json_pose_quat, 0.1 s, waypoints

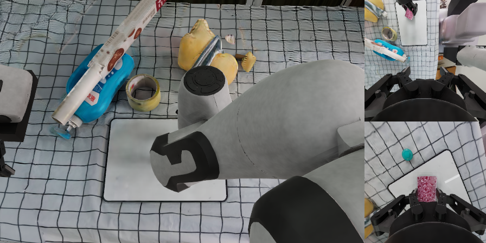R 445 -57 33, -1 1 -100, -90 45 1, 51. L 332 245 323, 2 0 -100, -100 0 -2, 85. Camera 118 -39 869, 44 2 -90, 5 -100 0
{"right": {"position": [0.445, -0.057, 0.033], "rotation": [0.001, 0.527, -0.850, -0.006], "gripper": 0.051}, "left": {"position": [0.332, 0.245, 0.323], "rotation": [0.007, -0.708, 0.706, -0.007], "gripper": 0.085}}

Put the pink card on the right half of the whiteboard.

{"right": {"position": [0.441, -0.057, 0.024], "rotation": [0.003, 0.531, -0.847, -0.003], "gripper": 0.012}}
